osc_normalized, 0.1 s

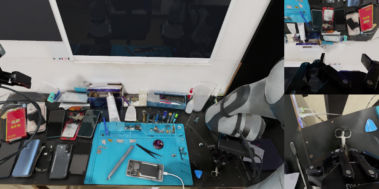R 264 -390 15, -39 13 -91, 31 95 0, 10. L 357 358 400, 49 2 -87, 0 100 2, 88. Camera -51 -39 827, 66 -1 -75, 1 -100 2

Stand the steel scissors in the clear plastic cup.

[0.005, 0.030, 0.032, -0.005, 0.000, 0.072, 1.00, 0.000, 0.000, 0.000, 0.000, 0.000, 0.000, -1.00]
